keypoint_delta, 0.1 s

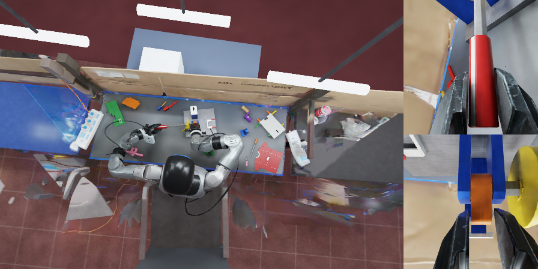R -34 1165 235, -6 71 70, -100 0 -9, 19. L -229 1198 226, 83 35 44, 8 71 -70, 19. Camera 1270, 0 99 15, 100 0 0

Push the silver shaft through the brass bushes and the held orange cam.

R499493500514499501486499498 L500500500498487513501513487
